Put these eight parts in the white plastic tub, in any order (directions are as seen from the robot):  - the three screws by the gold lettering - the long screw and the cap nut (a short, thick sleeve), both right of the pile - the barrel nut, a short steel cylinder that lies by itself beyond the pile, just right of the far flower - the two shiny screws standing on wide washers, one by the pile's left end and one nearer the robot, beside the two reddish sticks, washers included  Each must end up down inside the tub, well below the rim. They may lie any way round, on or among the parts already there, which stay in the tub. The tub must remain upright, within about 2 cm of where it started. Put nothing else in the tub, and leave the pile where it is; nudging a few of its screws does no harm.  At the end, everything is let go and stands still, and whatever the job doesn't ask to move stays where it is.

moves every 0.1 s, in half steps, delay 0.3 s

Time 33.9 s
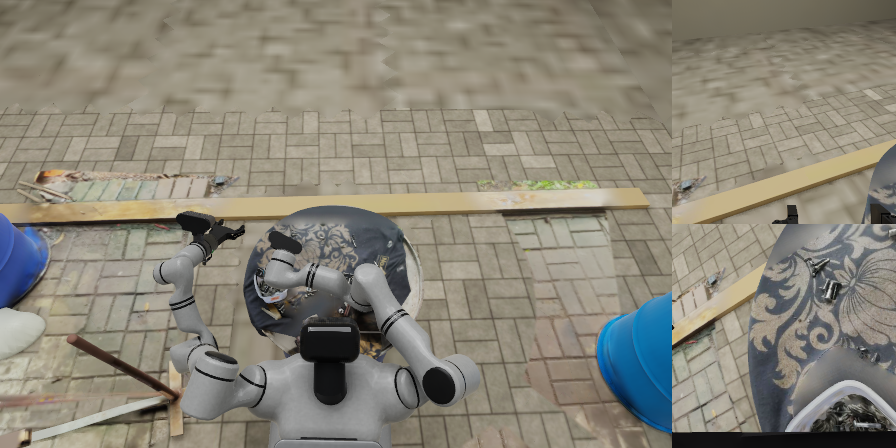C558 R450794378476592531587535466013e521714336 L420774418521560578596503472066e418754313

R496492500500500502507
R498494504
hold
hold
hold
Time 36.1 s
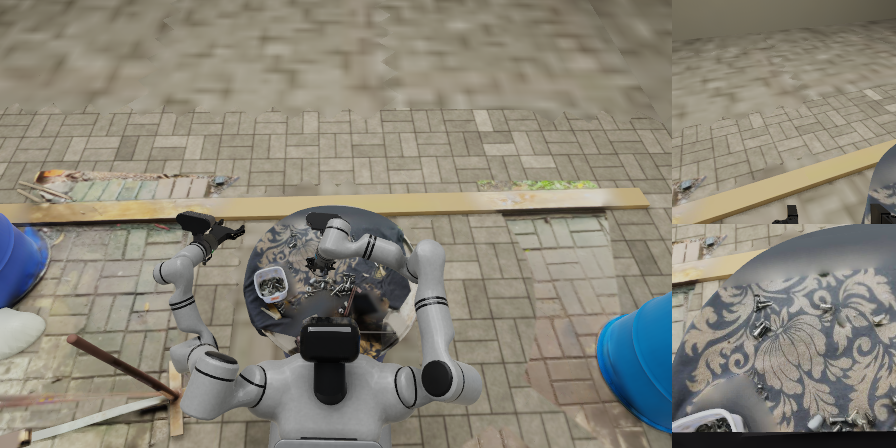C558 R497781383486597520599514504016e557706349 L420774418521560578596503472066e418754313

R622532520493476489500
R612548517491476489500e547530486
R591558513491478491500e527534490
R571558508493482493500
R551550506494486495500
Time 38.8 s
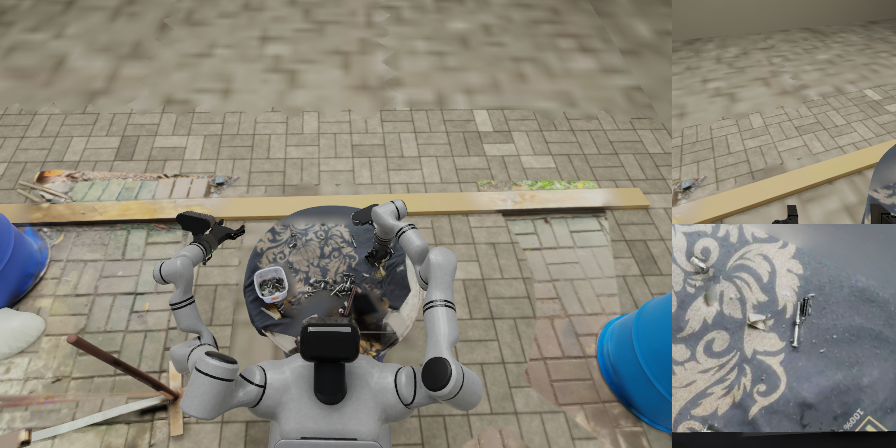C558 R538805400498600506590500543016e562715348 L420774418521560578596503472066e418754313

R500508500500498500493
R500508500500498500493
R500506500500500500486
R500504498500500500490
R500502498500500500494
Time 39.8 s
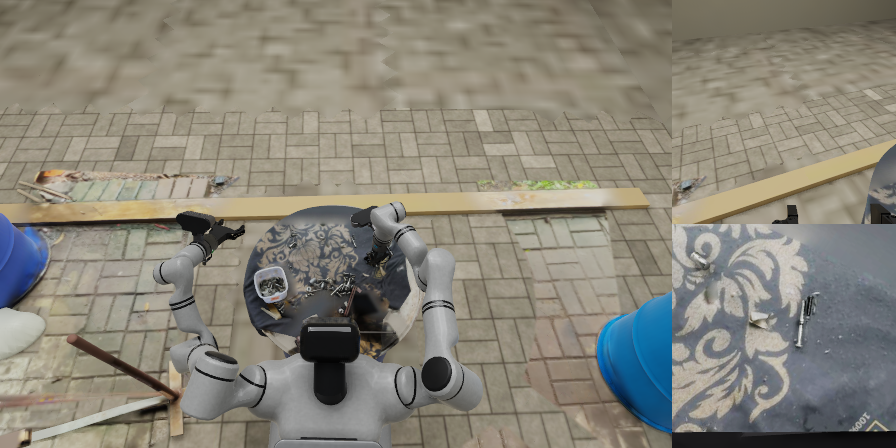C558 R538807400497600506590500544006e562716348 L420774418521560578596503472066e418754313

hold
R502482498
R502462498
R486440495
R467428495502498504494
R435420487504494506494
R422416480506494505494
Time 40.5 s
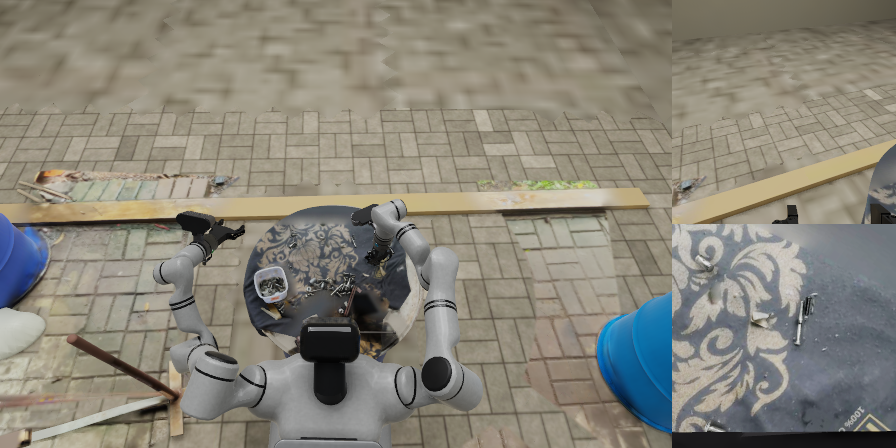C558 R538801399498600505590499543006e563713348 L420774418521560578596503472066e418754313

R398428474509490507494
R394444475509490507494
R385466469509490507494
R379482466509490509494
R377494464509488509494
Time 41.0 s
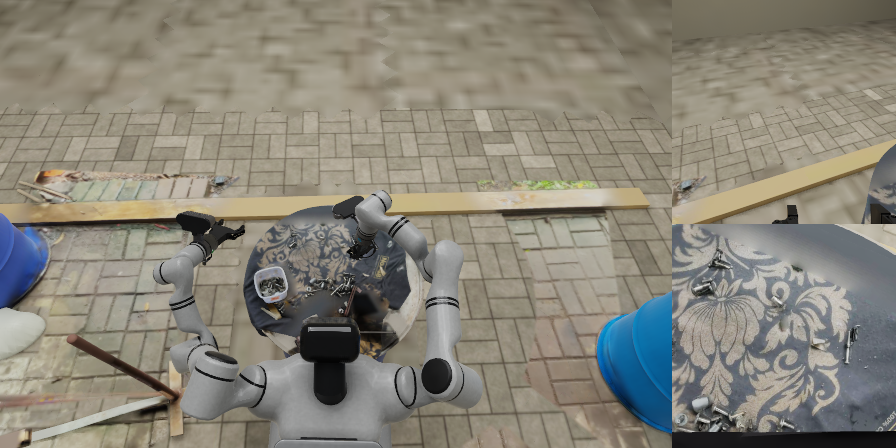C558 R517783394492599511588502547006e561706349 L420774418521560578596503472066e418754313

R377498466509488507494
R375500464509488507494e423512488
R375500462509490507494e418512483
R375500462509490507494
R375500462509490507494
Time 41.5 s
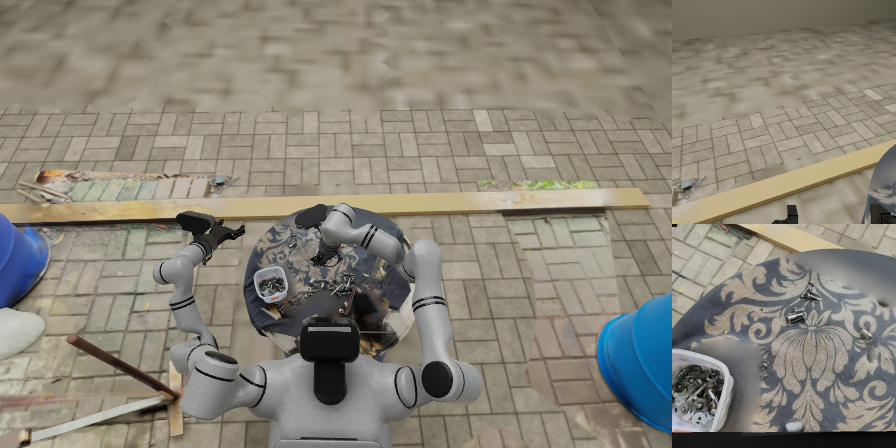C558 R487781386484597518584504554006e547705348 L420774418521560578596503472066e418754313

R383514465509490507494
R389526469508490505494
R420548480508492503494
R443562489506492505494
R474564498504494504494
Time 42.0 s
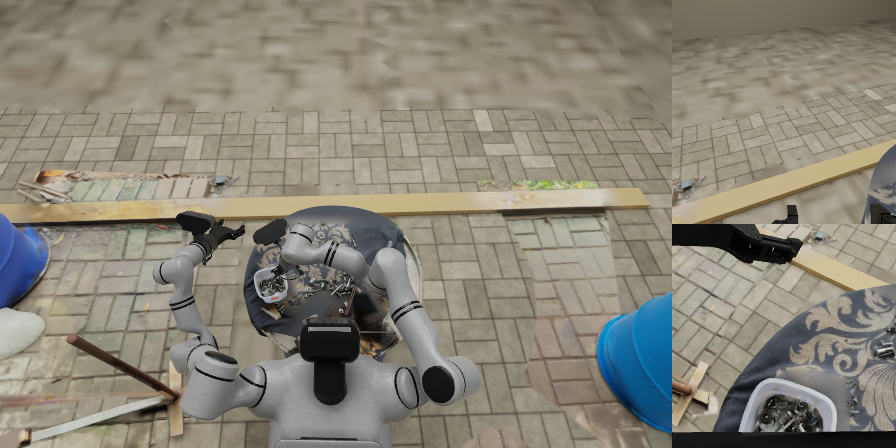C558 R458783380477594524580505560006e529708342 L420774418521560578596503472066e418754313

R486554501504496502494
R494538500
R496526498
R498510498500500502514
R498500498500500500510
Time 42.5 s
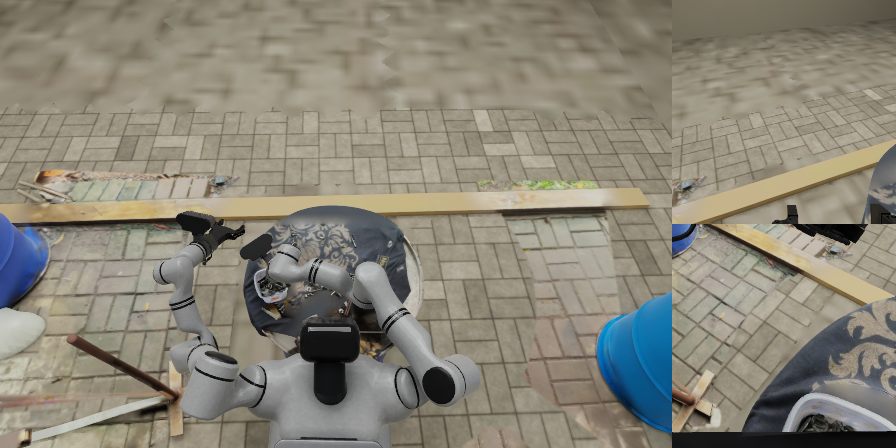C558 R450796379473592527577504564006e522714337 L420774418521560578596503472066e418754313

R500496500500500500508e500490502
hold
hold
hold
hold
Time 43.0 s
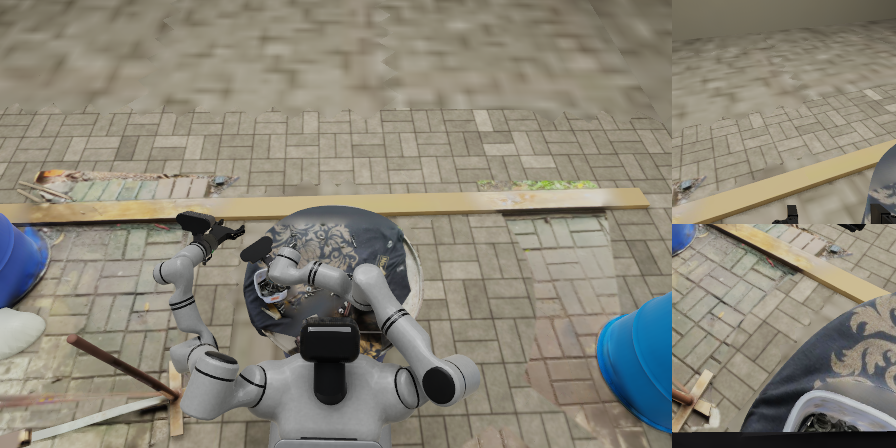C558 R450797379473592527577504563016e521714336 L420774418521560578596503472066e418754313

hold
R502482498
R504466496
R512440495498500498500
R517420491
R547408490496502498500
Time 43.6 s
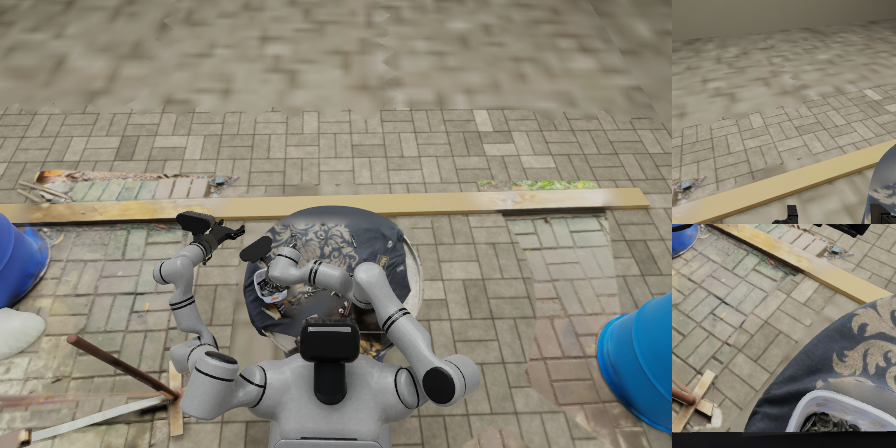C558 R450794378473592527577504564016e524711338 L420774418521560578596503472066e418754313

R582410491494504495500
R617442503491508493500
R631470503491506493500
R641490505491506493500 L514504499496500500464
R639492505491508493500 L530510498494500500464
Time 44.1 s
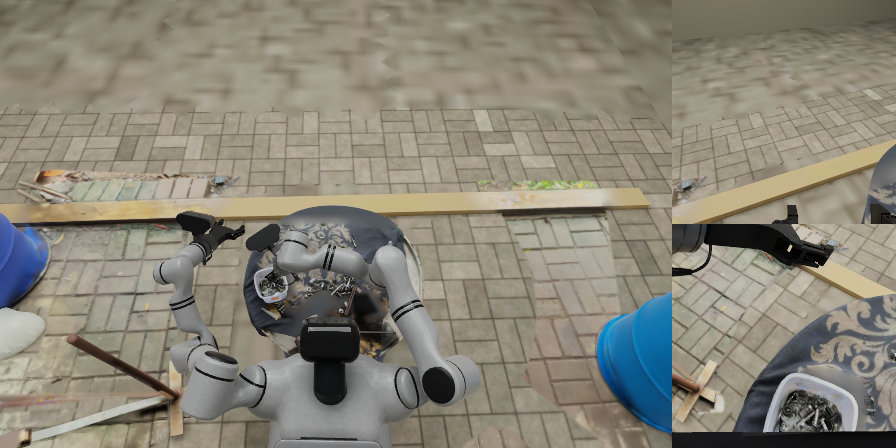C558 R464775374476594523578505562016e536703344 L420774418521560578596503472066e419754313

R641492503491508493500 L558516495490500503475
R639492503491508493500 L572522494486500503493
R639494503489508493500 L598528494482502503500
R639494501489508493500 L608532491482500503500
R639492501491508493500 L618532490482502503500
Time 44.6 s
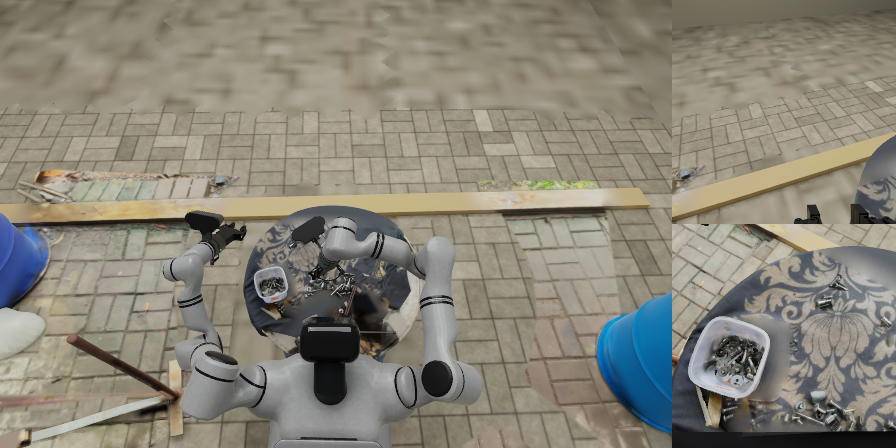C558 R499773374484597516581504559016e562702348 L429777417519565573596502473031e423755315

R641492501491508493500e588506473 L616534491480500504500e535490531
R640492499491508491500e582506467 L618534492480500506500e529482536
R640496497491508491500 L610532493483502507500
R630494497491508493500 L604528494482502505500
R628494498491508493500 L607530489482502503500
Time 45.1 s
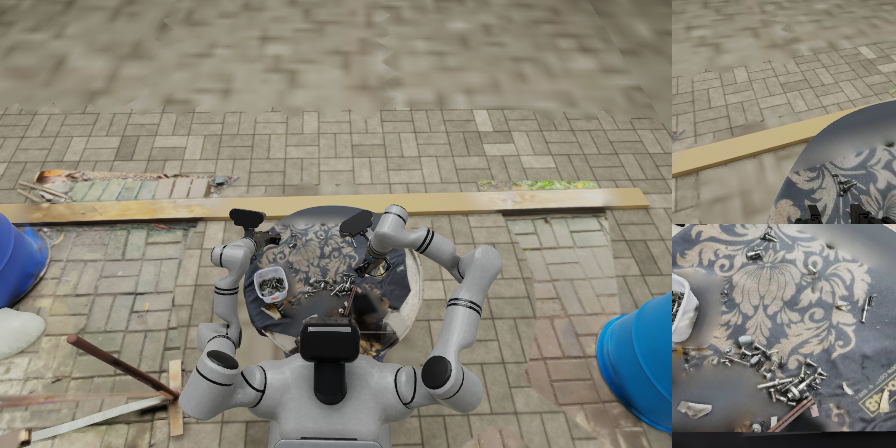C558 R533771374491599509583503555016e584702343 L457786415516578561597500474031e434753323

R610494497491508493500 L594524492484500505500e533464541
R596496496493508493500 L584522493486500505500e523458540
R574496498496506494500 L558510501490502503500
R562496497496504496500 L548508500492502503500
R540496499 L536506499
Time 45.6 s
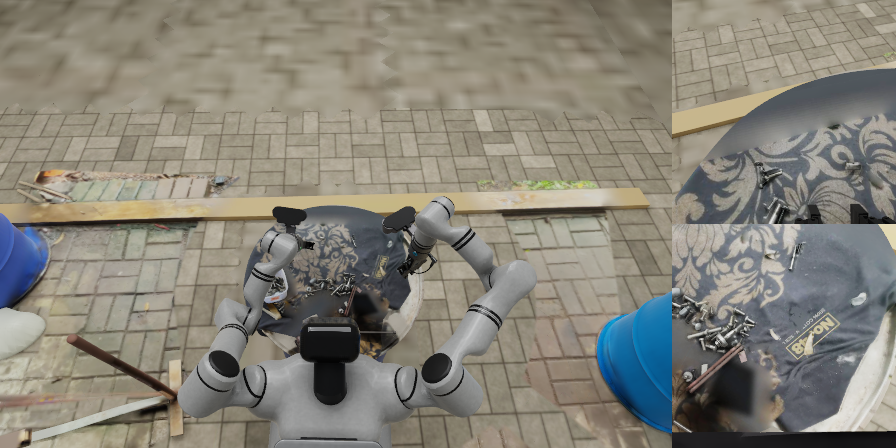C558 R561770373498600502586501551016e597700335 L481794412512587548597500475031e445747332

R528498500 L526502500e495482514
R512500499 L510502499e487486511
R506500500 L498498504
hold
hold
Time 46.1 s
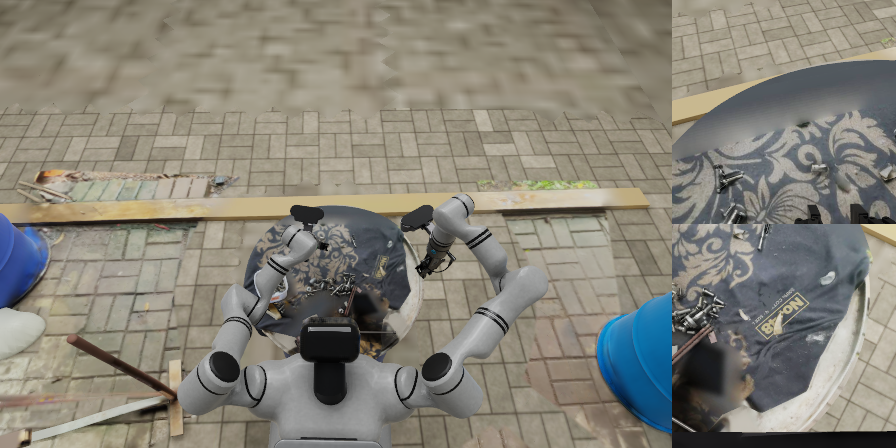C558 R571769373500600500587500550016e601699332 L489796412512589545597500474031e448741336

hold
L503502512
L508506523
L513508539500502498500
L516508545e508458525
L511502531e502466520
L508506525
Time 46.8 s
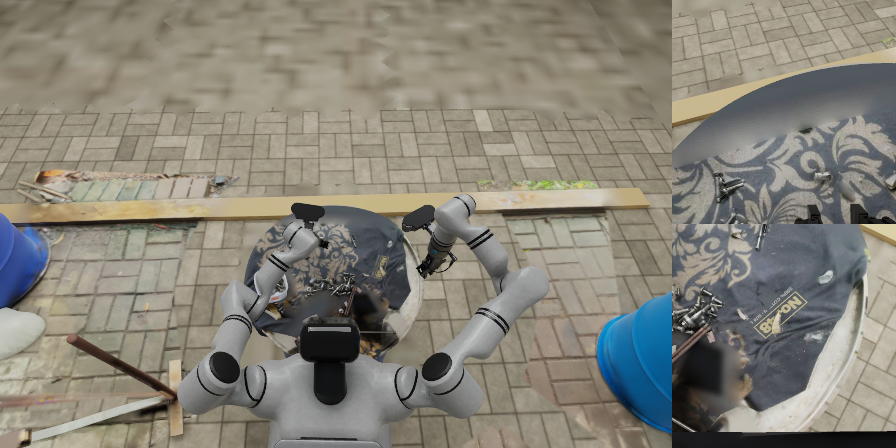C558 R571769373500600500587500550016e601699332 L490797416512589544597500474031e449738338

L506518522
L507516515
L511512511
L509514509
L506514505
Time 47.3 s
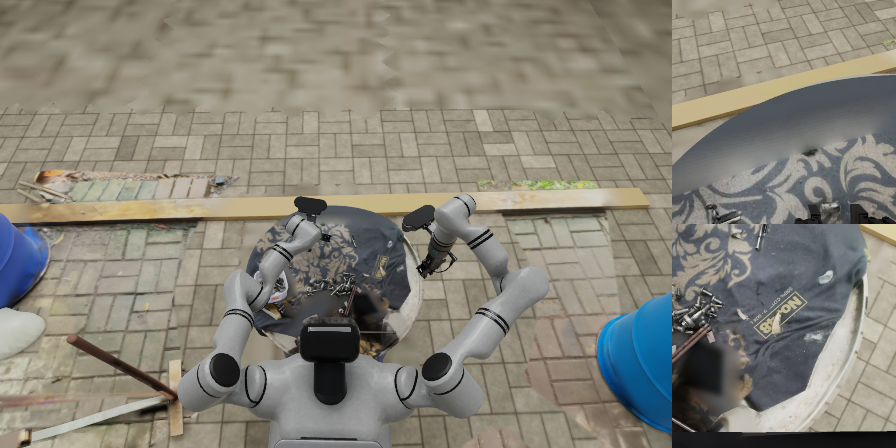C558 R571769373500600500587500550016e601699332 L491801423512589545597500474031e451733342

L506508502
L506508502
L506512503
L506510503
L506506502e498490506
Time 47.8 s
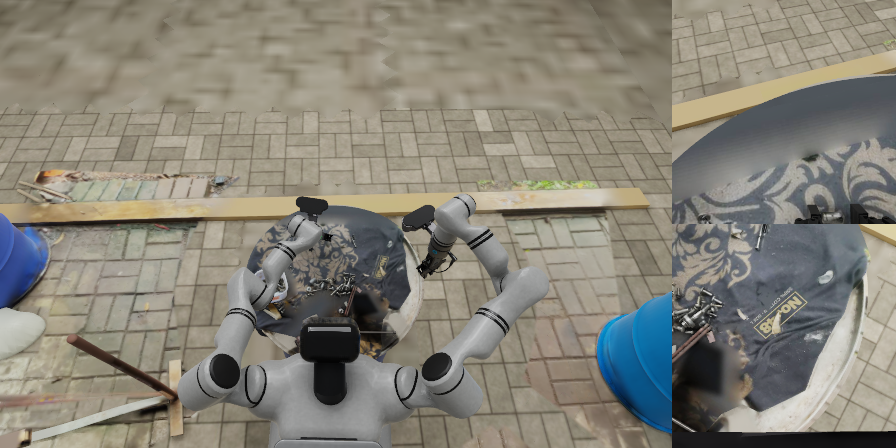C558 R571769373500600500587500550016e601699332 L492803425512589545597500474031e453731342

L506506502500502500488e496490504
L500504504500502500488
L500502502500502500486
L500500500500500500493
L500500500500500500495
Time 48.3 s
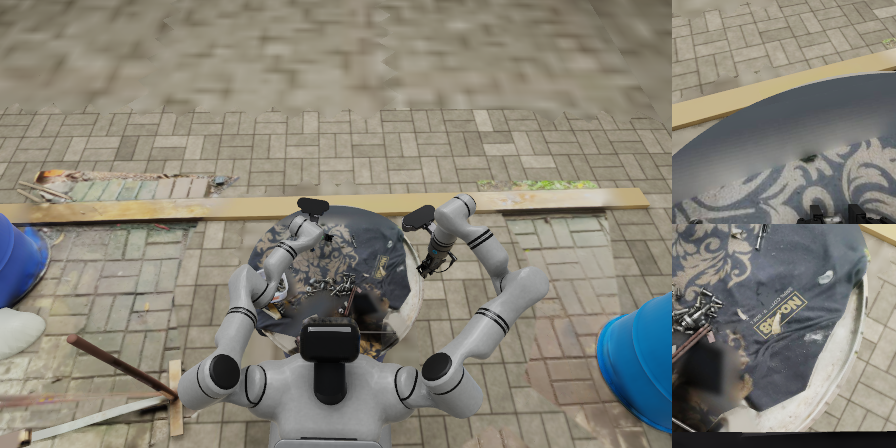C558 R571769373500600500587500550016e601699332 L493805426513589544596500473020e454729343

L500500500500500500495
L500500500500500500495
L500500500500500500505
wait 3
L500482498
L498464496
L487444487498506504500
L474436474495510508500
L456428453491516513500
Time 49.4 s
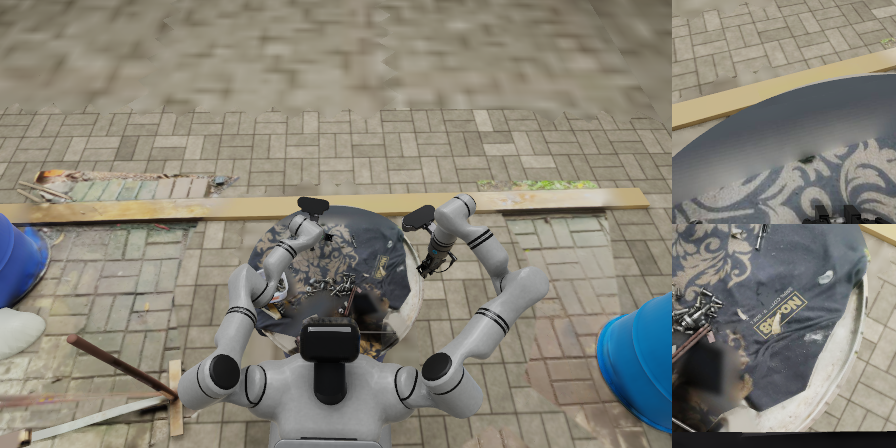C558 R571769373500600500587500550016e601699332 L493802425513589544596499473018e452728343

L443426436489520515500
L429440421485524515500
L425454416483528515500
L418474410481530516500
L420486408483530515500
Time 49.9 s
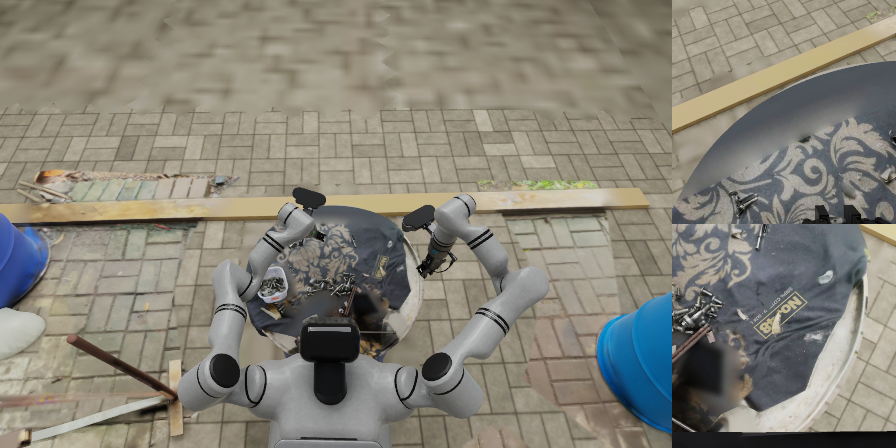C558 R571769373500600500587500550016e601699332 L483785412510593535590507456018e442726345

L418498404481530514500
L420500404481530512500
L423514412481530512500
L431526417481530512500
L451548440483526509500e454504480
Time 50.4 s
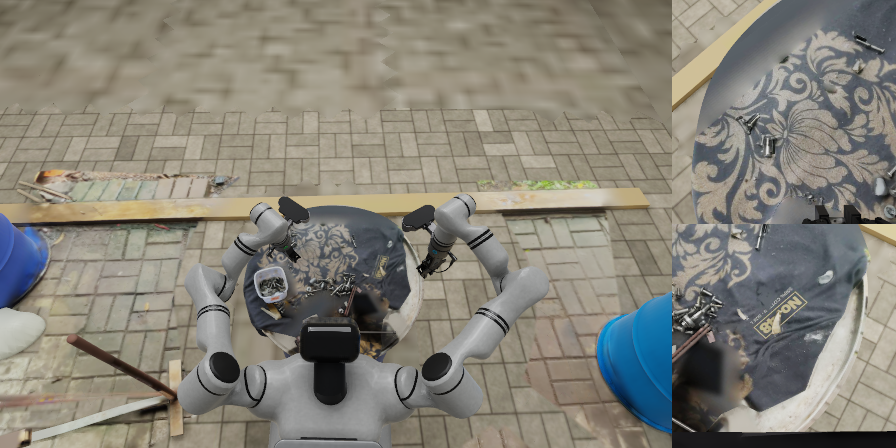C558 R571769373500600500587500550016e601699332 L464781388505598517572508431018e427726343

L469564460485524507500e466504483
L485558483488518503500
L494550495490514503500
L500536498494508500500
L502524498
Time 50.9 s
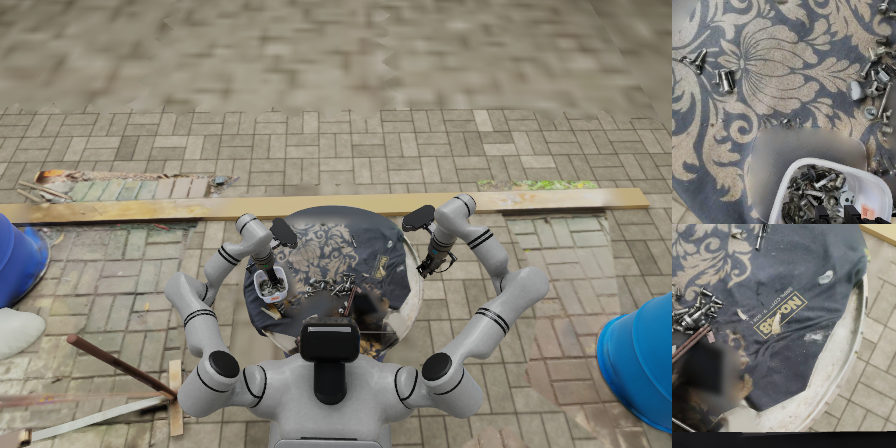C558 R571769373500600500587500550016e601699332 L453792375500600503553502415018e418727338

L500510498500502500514
L500502498500502500506
hold
hold
hold
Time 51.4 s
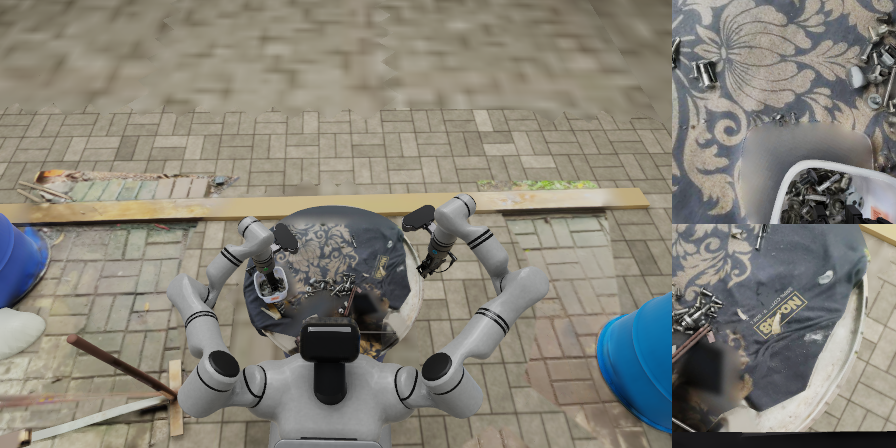C558 R571769373500600500587500550016e601699332 L453797375500600501550500413027e418729338

hold
hold
L500482500
L500466500
L512440499500506500500
L522424494500514500500
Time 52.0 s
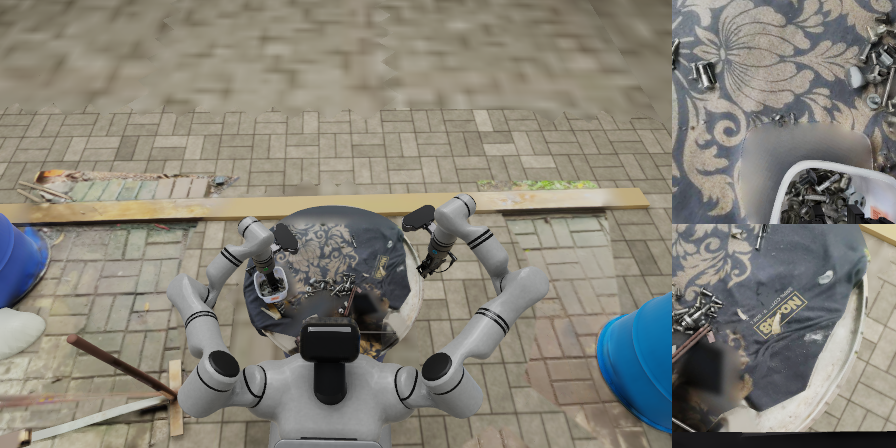C558 R571769373500600500587500550016e601699332 L453796374500600500550500413024e419728339

L565434481502524500500
L600454468500530502500e553456534
L625486456498540500500e569468531
L625504460502542498500
L615532459500544500500
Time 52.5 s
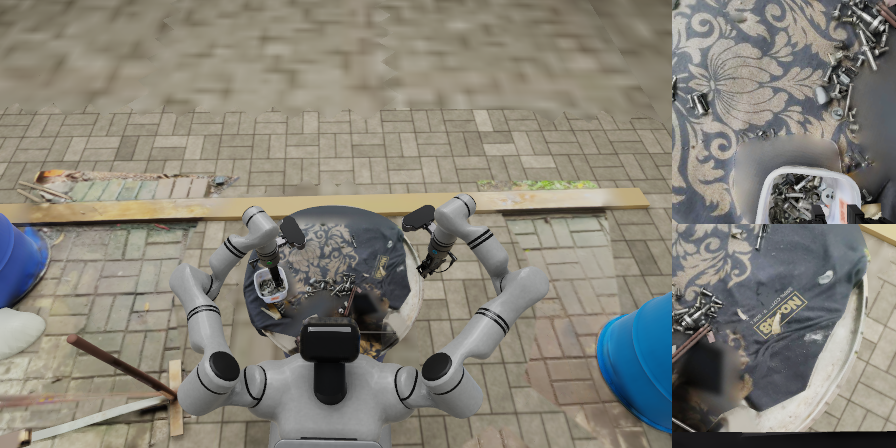C558 R571769373500600500587500550016e601699332 L464782370499600499537500407024e425722343

L607548461500544500500
L588556469500536500500
L572556474500532500500
L553548480500524500500
L545538482500520500500
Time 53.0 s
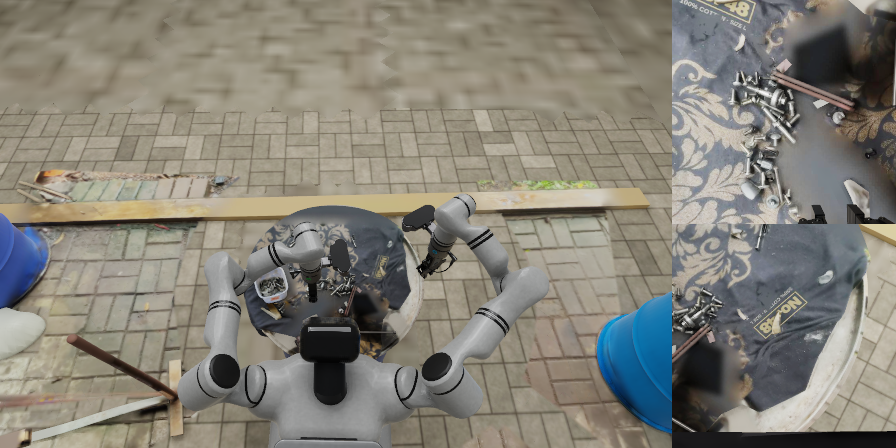C558 R571769373500600500587500550016e601699332 L491790361500600500501500400024e442721347

L529526490500512500500
L521518492
L510510499
L504504500
hold
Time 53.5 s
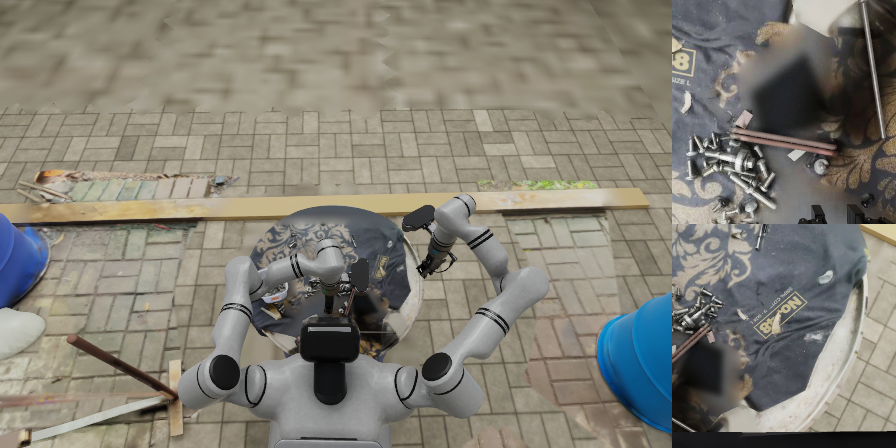C558 R571769373500600500587500550016e601699332 L500798358500600500486500401024e450725345

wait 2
L506504500
L512506499
L516506499
L516504499
L516506499
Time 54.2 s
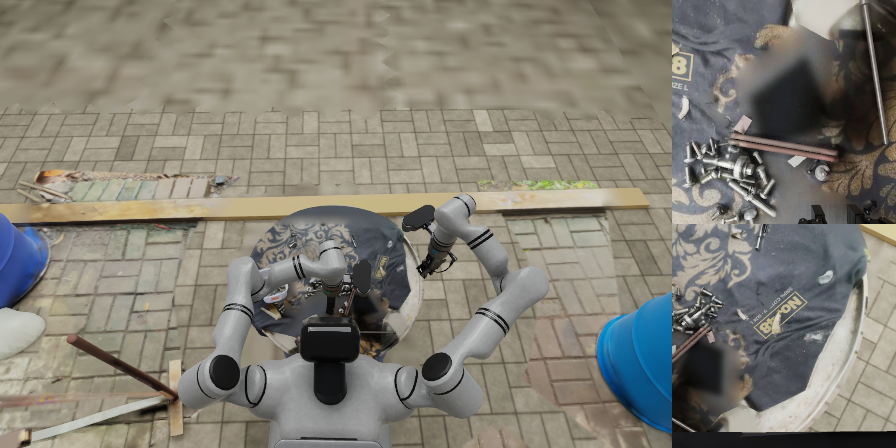C558 R571769373500600500587500550016e601699332 L502799357500600500486500401024e452725345

L516506499
L514506499
L514504499
L510508499
L508512499e504492502
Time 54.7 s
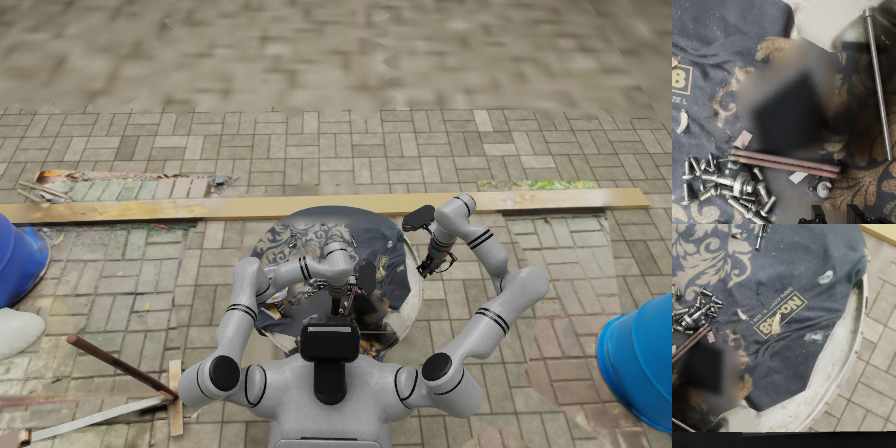C558 R571769373500600500587500550016e601699332 L505800357500600500487500401024e455725344

L508514499e502492502
L508510501
L504510502
L502514500
L500516500
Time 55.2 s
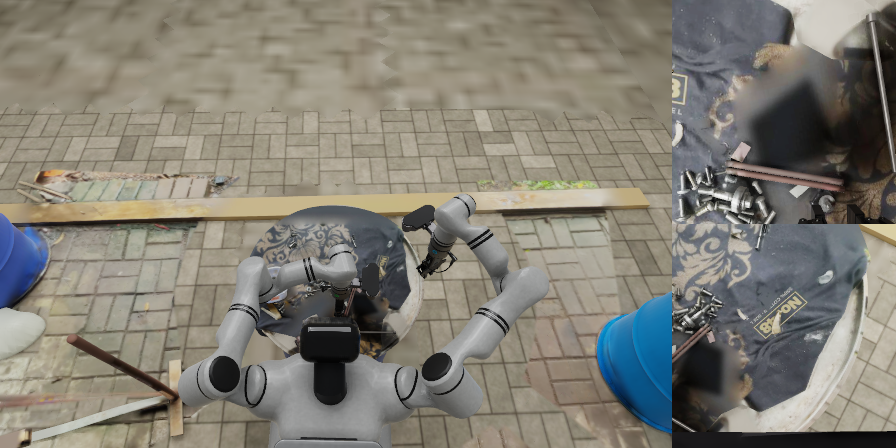C558 R571769373500600500587500550016e601699332 L508803357500600500486500401024e457724344

L500512498
L500508500
L500510500e496492504
L500500500
L500500500
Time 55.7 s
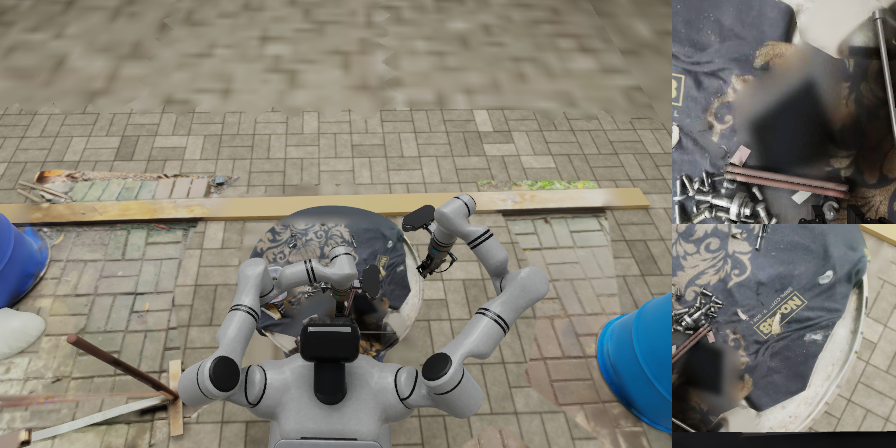C558 R571769373500600500587500550016e601699332 L508805357500600500486500401024e457725344

L500498496
L500498496
hold
hold
hold
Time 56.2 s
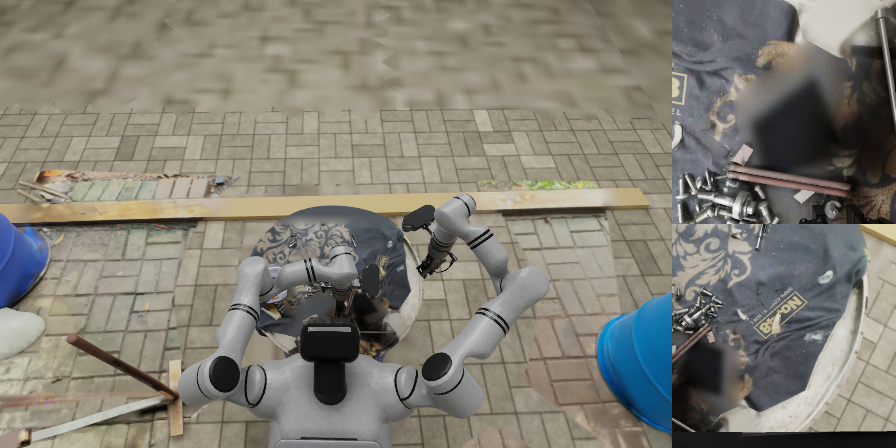C558 R571769373500600500587500550016e601699332 L508805357500600500486500401023e456724344

L496498496500492500500
L490498495500484500500
L486500497500482500500
L486500499500482500500
L492500499500490500500
hold
L498506502
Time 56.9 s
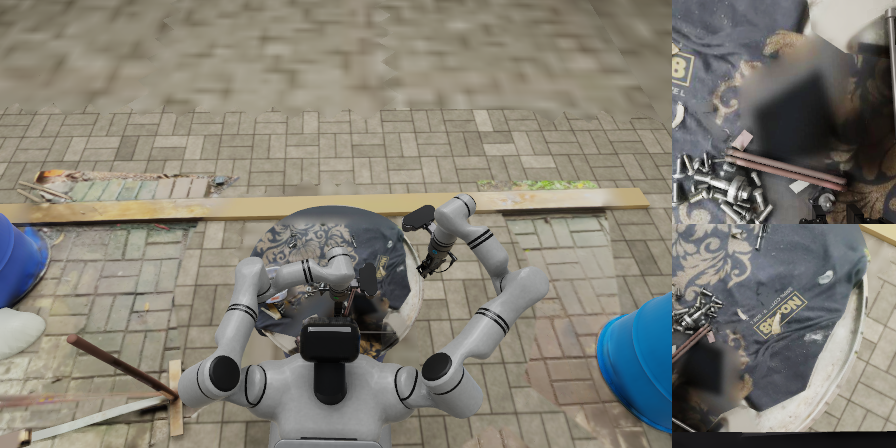C558 R571769373500600500587500550016e601699332 L506805356500600500498500400023e455725345

L498512502
L500510500
L500510498
L500512500
L500512500e496494502
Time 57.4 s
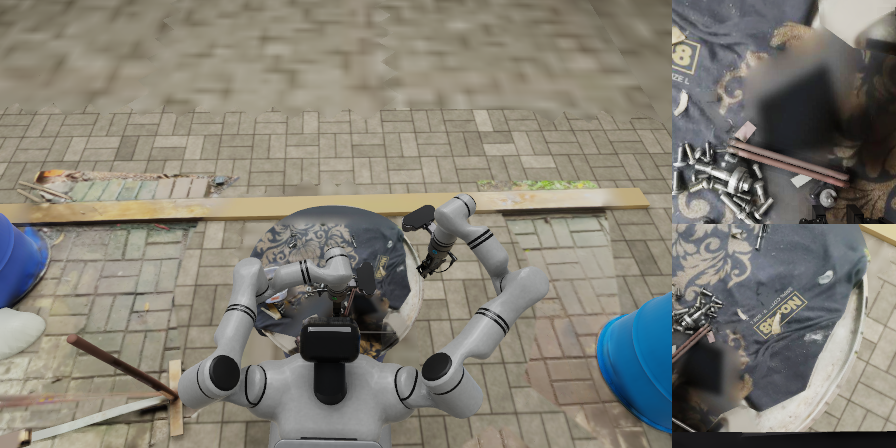C558 R571769373500600500587500550016e601699332 L505806356500600500499500400023e454725344

L500512500e496492504
L500500500
L500500500
hold
hold
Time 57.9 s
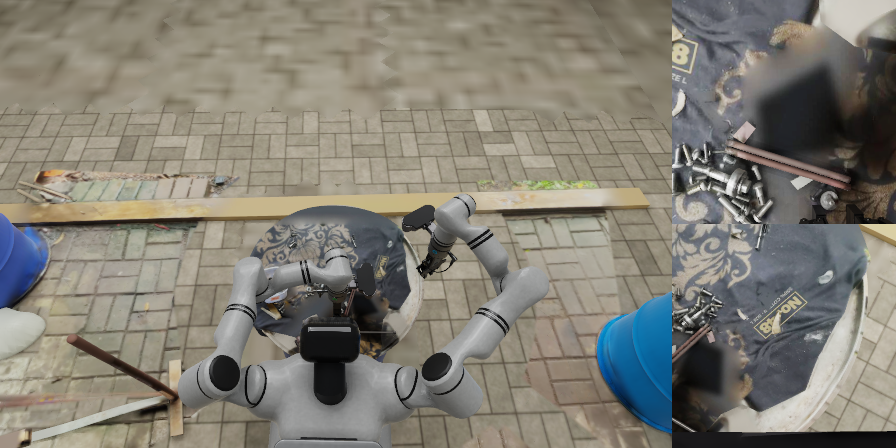C558 R571769373500600500587500550016e601699332 L505806356500600500499500400023e454725345

L502500500
L506500500
L510500499
L512500499
L510500499
L508500497
L504502500500500498493
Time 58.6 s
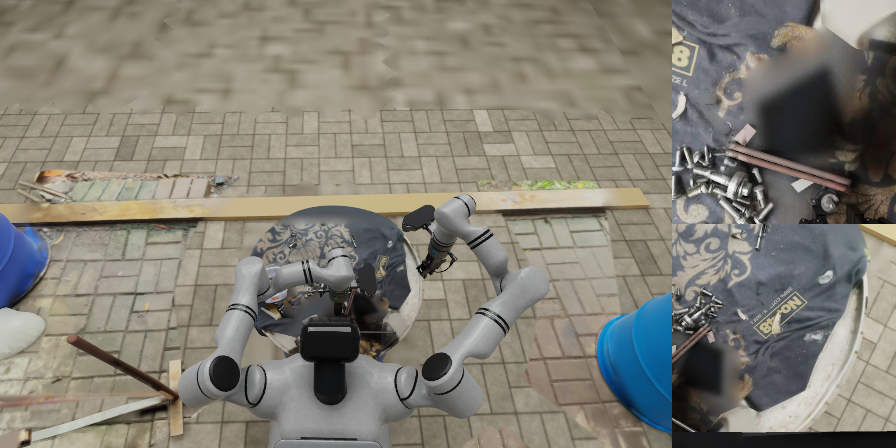C558 R571769373500600500587500550016e601699332 L506806357499600500500500400023e455725345

L504506500500500498493
L502504500500500500479e498492504
L502502500500500500483e500490504
L500500500500500500487
L500500502500500500487
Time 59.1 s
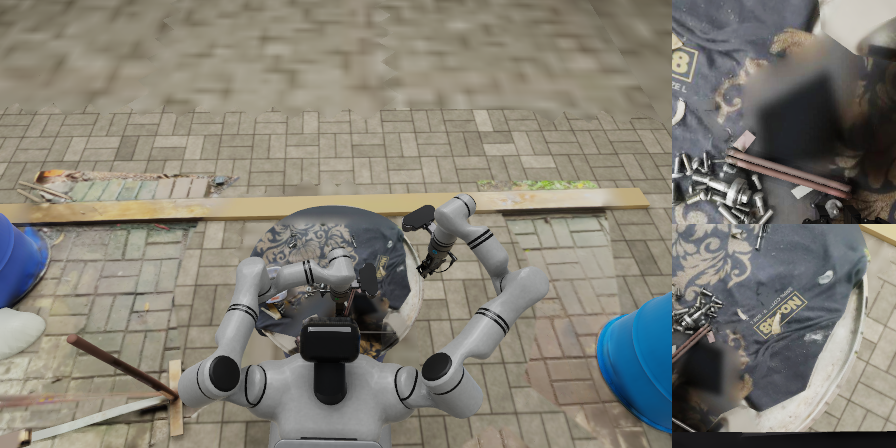C558 R571769373500600500587500550016e601699332 L507807357500600500499500400014e455724345

L500500500500500500487
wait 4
L498482502
L496462504500498500490
L481438512502500500490
L465426515502506500490
L434420527500510500490
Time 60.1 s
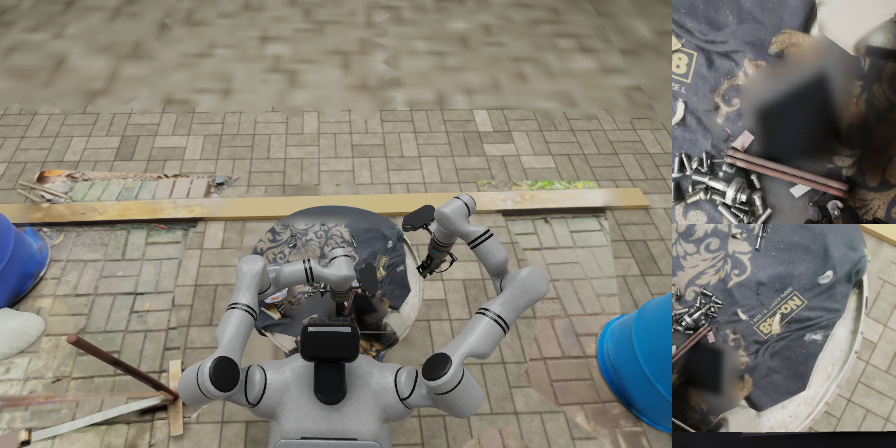C558 R571769373500600500587500550016e601699332 L507803356500600500500500400014e453721346

L411416535500512500490
L387432543502512502490
L381450544502514500490
L373474544500512500490
L369488545500512500490
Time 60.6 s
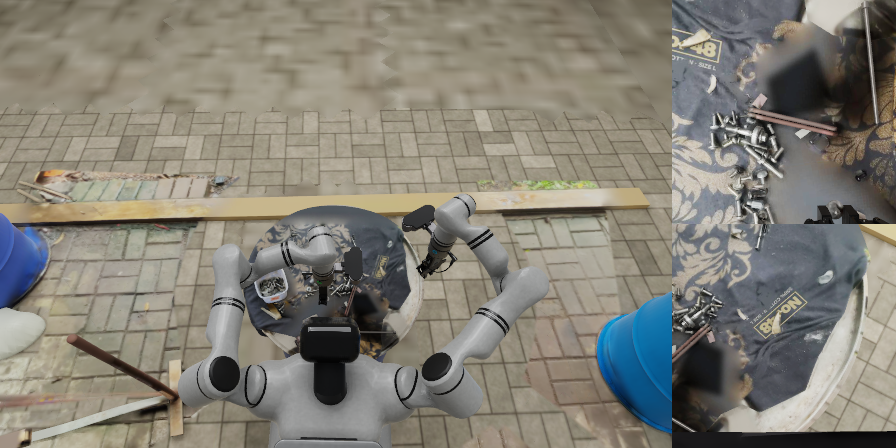C558 R571769373500600500587500550016e601699332 L490785362500600500488500401014e440713348

L377508540500514502490
L387520537500514500490e431516471
L420546529500510500490e454532474
L445568517500506502490
L478568504498508500490
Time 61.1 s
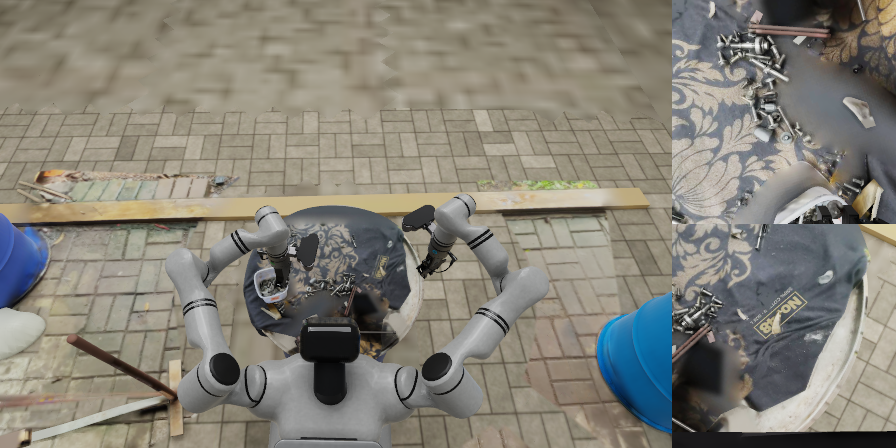C558 R571769373500600500587500550016e601699332 L460783373501600500472501404014e420711344

L492558501498506500490
L502540500
L502526498500502500490
L500510500500502500514
L500502500500502500508
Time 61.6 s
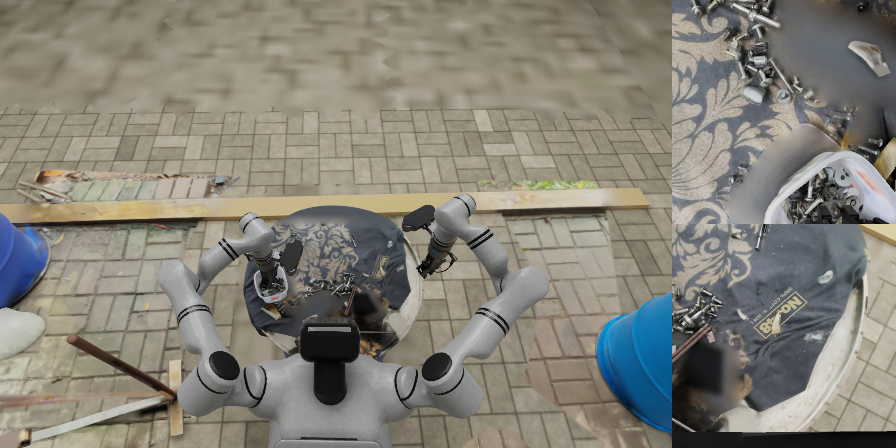C558 R571769373500600500587500550016e601699332 L453797375500600500467500406014e415718340

L500500500500500500505
hold
hold
hold
hold
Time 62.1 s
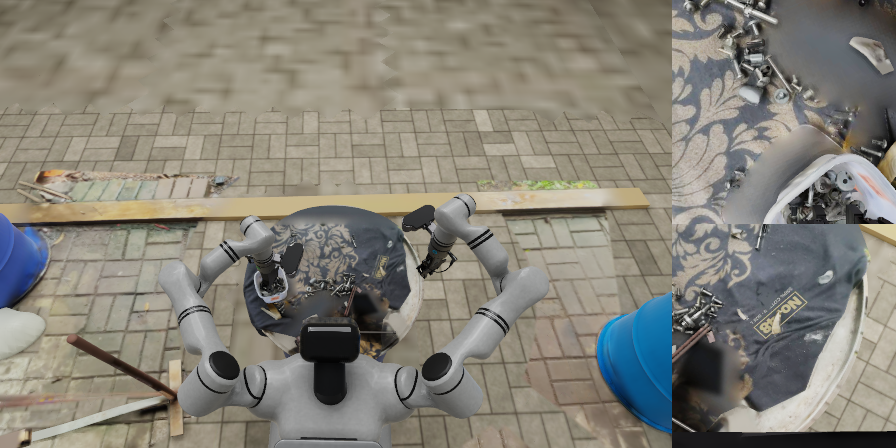C558 R571769373500600500587500550016e601699332 L453798375500600500466500406022e415719340

L500486500
L500470500
L506446503502502498500
L510432503500504500500
L541430509500508500500
L569436514502510500500
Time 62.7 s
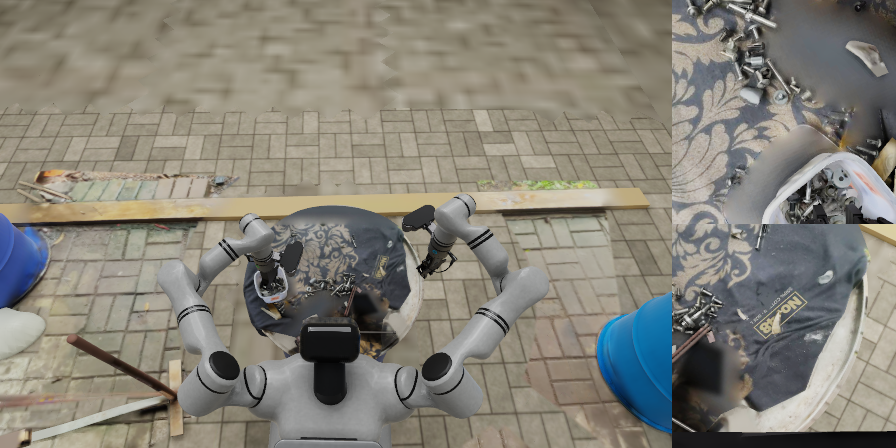C558 R571769373500600500587500550016e601699332 L454793375500600500466500406021e416716341

L594468516502514498500
L598498516500514498500
L577530510500514500500
L557546505500512500500
L526550502498508500500
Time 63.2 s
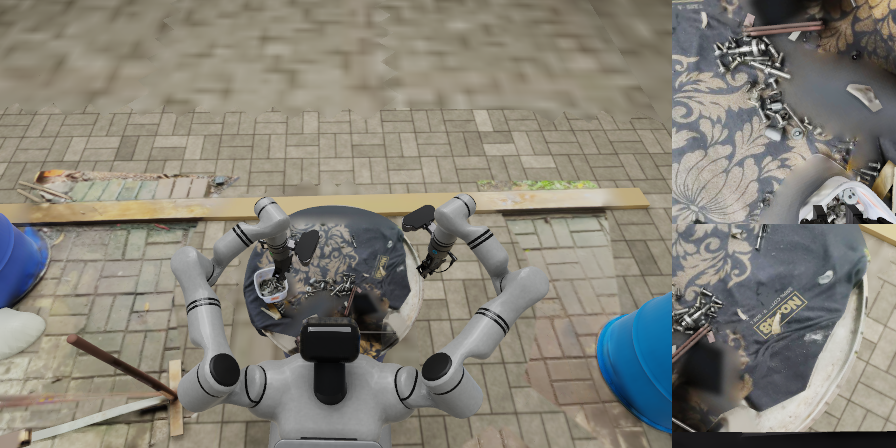C558 R571769373500600500587500550016e601699332 L470782378500600500458500409021e426710346

L512546501500506500500
L502534500
L502522498
L502510500
L500504500
